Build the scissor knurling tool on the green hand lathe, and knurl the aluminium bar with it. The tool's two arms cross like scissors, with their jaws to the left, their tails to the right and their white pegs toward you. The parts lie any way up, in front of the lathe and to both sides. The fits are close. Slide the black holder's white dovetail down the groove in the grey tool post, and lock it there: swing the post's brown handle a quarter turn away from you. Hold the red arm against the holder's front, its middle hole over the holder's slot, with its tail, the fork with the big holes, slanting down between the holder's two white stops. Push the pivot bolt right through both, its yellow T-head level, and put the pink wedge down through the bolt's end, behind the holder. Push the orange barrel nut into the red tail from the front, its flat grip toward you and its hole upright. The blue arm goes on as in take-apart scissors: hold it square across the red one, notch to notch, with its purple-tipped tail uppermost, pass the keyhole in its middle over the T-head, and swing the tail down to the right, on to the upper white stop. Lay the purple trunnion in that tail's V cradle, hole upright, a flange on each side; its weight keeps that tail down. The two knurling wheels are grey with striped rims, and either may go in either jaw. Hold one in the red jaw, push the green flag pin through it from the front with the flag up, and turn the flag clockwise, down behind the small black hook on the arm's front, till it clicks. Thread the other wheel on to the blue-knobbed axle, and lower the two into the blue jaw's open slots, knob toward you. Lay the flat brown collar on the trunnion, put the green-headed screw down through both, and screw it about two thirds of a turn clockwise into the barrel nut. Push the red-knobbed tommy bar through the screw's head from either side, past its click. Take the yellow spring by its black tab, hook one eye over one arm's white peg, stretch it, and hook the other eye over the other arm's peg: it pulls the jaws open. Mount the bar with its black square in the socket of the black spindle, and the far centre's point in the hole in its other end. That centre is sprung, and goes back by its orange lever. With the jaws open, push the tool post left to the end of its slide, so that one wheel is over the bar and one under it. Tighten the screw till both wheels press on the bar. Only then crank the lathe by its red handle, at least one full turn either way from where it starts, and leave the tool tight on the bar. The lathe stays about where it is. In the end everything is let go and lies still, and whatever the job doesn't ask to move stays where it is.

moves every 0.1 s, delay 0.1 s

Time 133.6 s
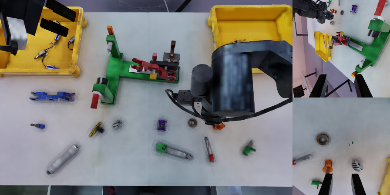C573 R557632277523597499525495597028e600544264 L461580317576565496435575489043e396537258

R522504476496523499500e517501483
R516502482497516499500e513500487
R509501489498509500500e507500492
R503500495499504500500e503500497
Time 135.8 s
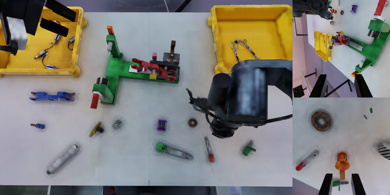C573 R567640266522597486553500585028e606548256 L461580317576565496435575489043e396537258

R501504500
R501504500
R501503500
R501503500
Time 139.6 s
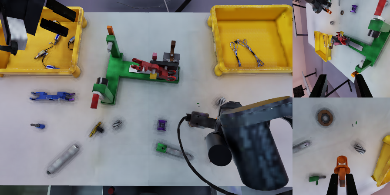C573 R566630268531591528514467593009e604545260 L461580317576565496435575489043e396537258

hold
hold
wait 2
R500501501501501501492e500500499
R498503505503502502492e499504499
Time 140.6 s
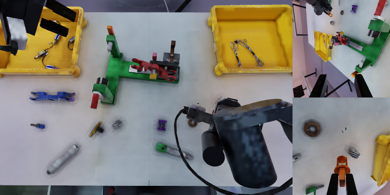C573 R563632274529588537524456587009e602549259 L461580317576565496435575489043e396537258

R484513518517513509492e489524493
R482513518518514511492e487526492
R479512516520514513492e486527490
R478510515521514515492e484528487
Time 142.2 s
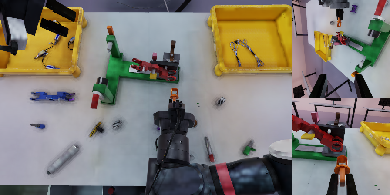C573 R525631286511528595599493490009e575585234 L461580317576565496435575489043e396537258

R490494493506501509492e493504490
R495497496503501505492e495503494
R498499498e498501497
hold
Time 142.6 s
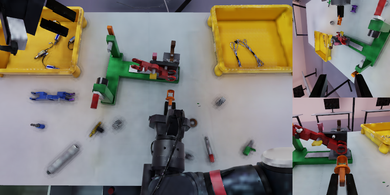C573 R522629284510523597599504489009e573586231 L461580317576565496435575489043e396537258

hold
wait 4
R501502509e500499504
R503507528e500497511
R505507534e500496513
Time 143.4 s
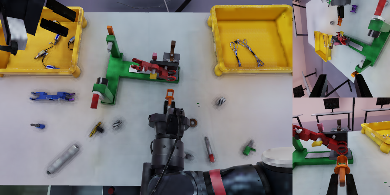C573 R522630287510523597599506489009e572586231 L461580317576565496435575489043e396537258

R504502519e500498508
R501500505
hold
hold
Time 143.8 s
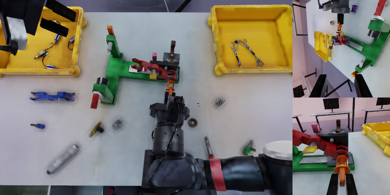C573 R523631293510523597599505488009e572585234 L461580317576565496435575489043e396537258

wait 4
R500501501500500499506
R500501502
R499500502
R499501503499499499500e502502492
R499501503e503502490
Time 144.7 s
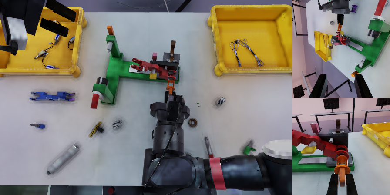C573 R523631294510523597599504489009e572585234 L461580317576565496435575489043e396537258

R501502501
R500500501
R500500502
R500500502
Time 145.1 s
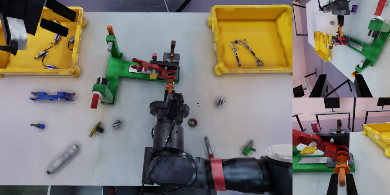C573 R523631295510523597599503489009e573586232 L461580317576565496435575489043e396537258

R500500503e501502494
R501500503e501502493
R501500501
R500500502
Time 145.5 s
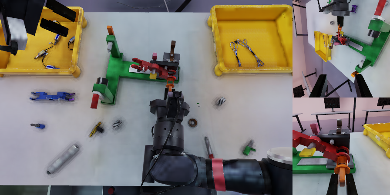C573 R523631296510523597599503489009e573586231 L461580317576565496435575489043e396537258

R500500502
R501500502
R501500503
R501500503
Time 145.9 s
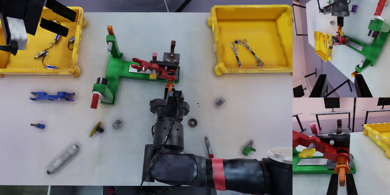C573 R523631297510524597599504489009e573586231 L461580317576565496435575489043e396537258

R500500503
R500500503
R500500503
R501500503e501501496
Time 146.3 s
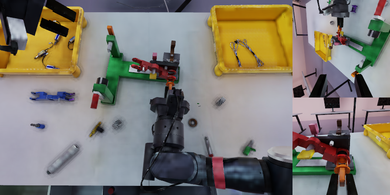C573 R523631298510523597599503489009e573586232 L461580317576565496435575489043e396537258

R501500503e501501496
R501501501
R500500502
R500500502
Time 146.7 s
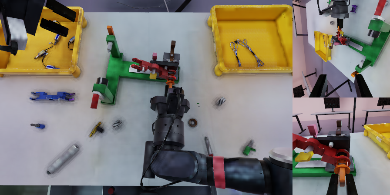C573 R523631299510523597599504489009e573586231 L461580317576565496435575489043e396537258

R500500503
R500500503
R500500503
R500500503
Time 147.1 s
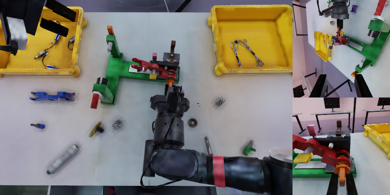C573 R523631300510523597599503489009e573586232 L461580317576565496435575489043e396537258

R500500503
R501500503
R501500503
R500499502500500507500
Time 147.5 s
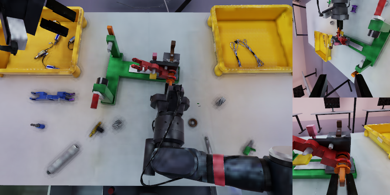C573 R523631301510523597599503489009e574586232 L461580317576565496435575489043e396537258

R500499502501500514500
R501500501500500502500
R501501500499500487500
R500500500498501484500
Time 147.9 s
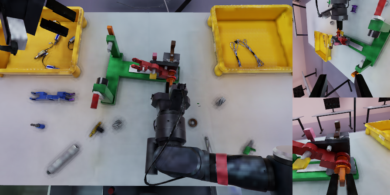C573 R523631301508524597599508490009e575586232 L461580317576565496435575489043e396537258

R500500501498501485500
R500500502500500499500
R500500501502500512500
R500499501502500515500
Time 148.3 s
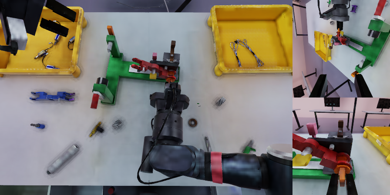C573 R523631302511524596599499489009e573586233 L461580317576565496435575489043e396537258

R500500500501500516500
R501500501500500504500
R501500502499500491500
R500500502499500490500
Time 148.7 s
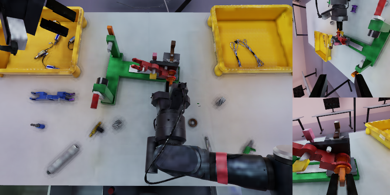C573 R523631302508524597599510489009e575585232 L461580317576565496435575489043e396537258

R500500502500500495500
R500500500500500500500
hold
hold
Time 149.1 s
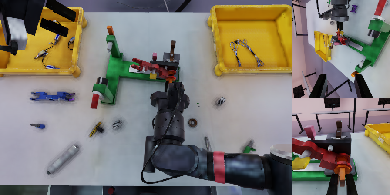C573 R523631302509524597599504489009e574586233 L461580317576565496435575489043e396537258

hold
hold
R500500500500500499516
R500500500500500499516
R500500500500500500510
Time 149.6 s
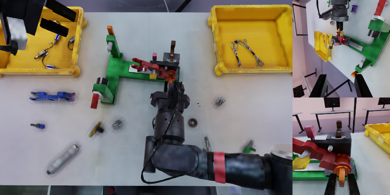C573 R523631302509524597599504490019e574586233 L461580317576565496435575489043e396537258

hold
hold
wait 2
R499479489
R498458479
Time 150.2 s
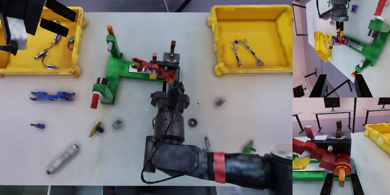C573 R523628301510524597599503489024e575585233 L461580317576565496435575489043e396537258

R498474485
R500495495
hold
hold
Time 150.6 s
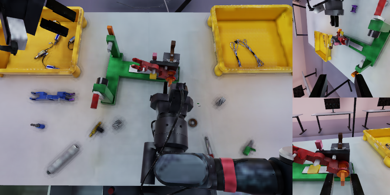C573 R523621297509524597599504490024e578585232 L461580317576565496435575489043e396537258

hold
L493490500
L486480501
L488484503
L495495502
hold
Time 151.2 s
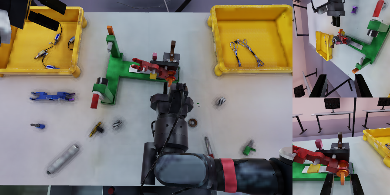C573 R523621297509524597599504490024e578585231 L458575317576565496435575489043e395535257

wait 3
L498504499500500502500e500500500
L499515495501504505500e501501501
L499530488502509510500e503504503
L499543483503514514500e506506505
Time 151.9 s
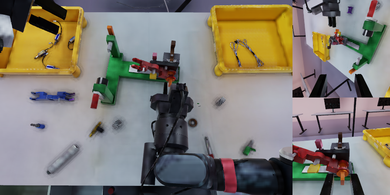C573 R523621297509524597599504490024e578585231 L456580316572569494430571493043e395535258

L498552478504519516500e508508507
L494557474504524519500e509509507
L489559471504528521500e511510508
L485558471505531521500e511510508
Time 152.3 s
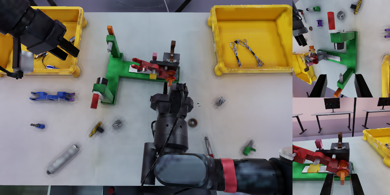C573 R523621297509524597599504490024e578585231 L452606305542589480415546525043e399539260

L481555472505534521500e511510508
L478549475505537520500e513510508
L477542480504539519500e513510508
L477535485503539518500e514510508
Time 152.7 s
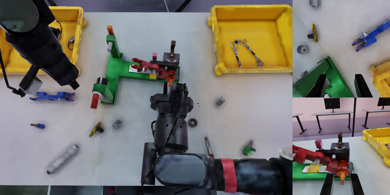C573 R523621297509524597599504490024e578585231 L440628296499597476431517571043e404543264

L480528491503538517500e513509508
L484522495503536515500e512507507
L488517499502533513500e511506506
L492513501501529511500e510506505
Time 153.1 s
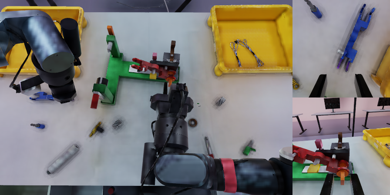C573 R523621297509524597599504490024e578585231 L432637294469594487469503595043e408545266

L496509502500524508500e509504504
L499505502500518506500e506503503
L501502502501511503500e504502502
L503501500500505501500e502501501
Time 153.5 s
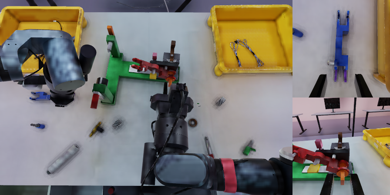C573 R523621297509524597599504490024e578585231 L429640295456590500501500600043e411547267

L503501500
L503500500
hold
hold
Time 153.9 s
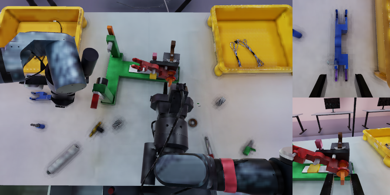C573 R523621297509524597599504490024e578585231 L429640295456590501502500600043e411548268

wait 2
L500505500
L499508500
L497510499
L497509499
L498508499
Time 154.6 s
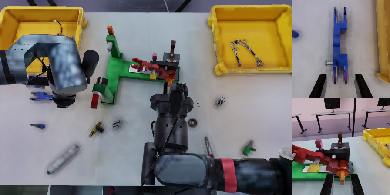C573 R523621297509524597599504490024e578585231 L429643295456590501503500600043e412549267

L497507499
L496506499
L496506500
L497506500
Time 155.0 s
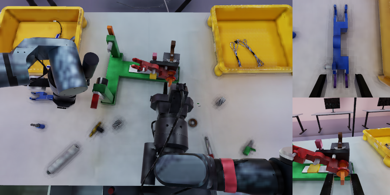C573 R523621297509524597599504490024e578585231 L428645295456590501503500600043e412550267

L498505499
L498504499
L497504499
L497504499
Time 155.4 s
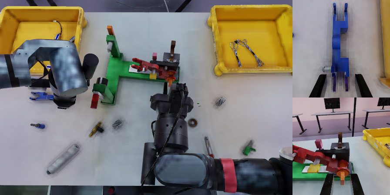C573 R523621297509524597599504490024e578585231 L428647295456590501503500600043e413551267

L497504499
L498504500
L498504500
L498503499
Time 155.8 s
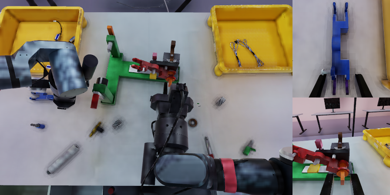C573 R523621297509524597599504490024e578585231 L427648295456590501503500600043e413551267

L498503499
L498503499
L498503500
L498504500
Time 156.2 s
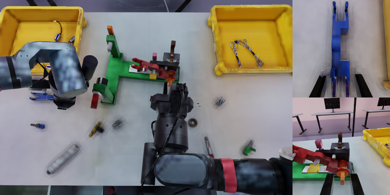C573 R523621297509524597599504490024e578585231 L427649295456590501503500600043e413552266

L498504499
L498503499
L498503499
L498502499
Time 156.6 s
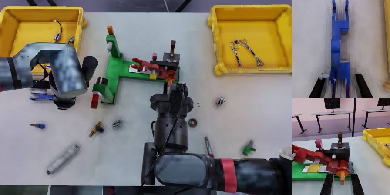C573 R523621297509524597599504490024e578585231 L426649295456590501503500600043e413552266

L499502499
hold
hold
hold
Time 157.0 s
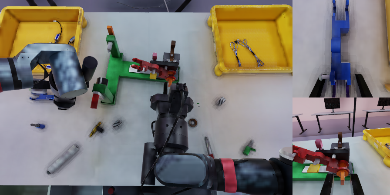C573 R523621297509524597599504490024e578585231 L426650295456590501502500600043e413552266

hold
hold
L500500500501500500460
L500500500501500500460
L500500499500500499473
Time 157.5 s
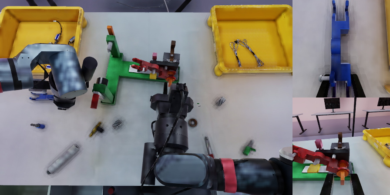C573 R523621297509524597599504490024e578585231 L426650295456590502502499600027e413552266

L500500499500500499473
L500500499500500500473
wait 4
R501499502501500500500e501500500
R504495505505498501500e506498501
R508490509510495502500e514494502
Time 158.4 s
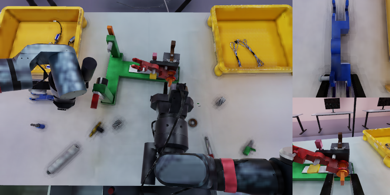C573 R523620298509523597599505490024e579584232 L426650295456590502502499600028e413552266

R511486510513491502500e521491504
R511483511514488503500e527488504
R511481509515484503500e530484504
R510482504514480501500e533481504
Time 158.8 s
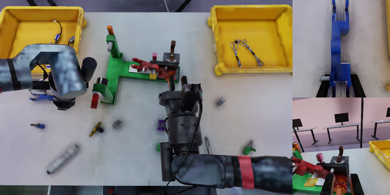C573 R527614301493504600599511507024e588580233 L426650295456590502502499600028e413552266

R510487498512477499500e534477504
R509492491508475498500e534474504
R510500485504474495500e533472503
R512506481501474492500e531470501
